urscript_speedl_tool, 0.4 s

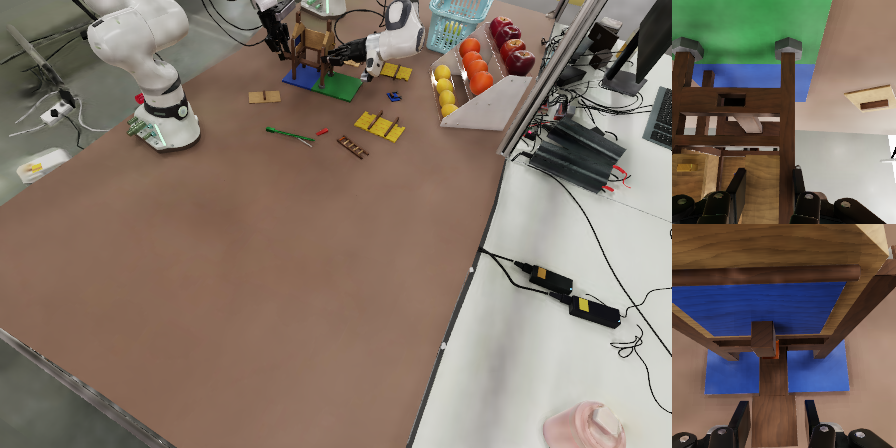R -151 789 1361, 36 92 -15, -38 -1 -92, 43. L 14 730 1262, -84 42 35, -38 0 -93, 37. Camera 862, 5 82 58, 100 -6 0

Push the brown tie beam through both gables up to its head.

speedl(in_tool([-0.001, 0.000, -0.001, 0.00, 0.00, 0.00]), a=5) # right
rq_move(137) # right
speedl(in_tool([0.000, 0.000, 0.000, 0.00, 0.00, 0.00]), a=5) # left
rq_move(183) # left
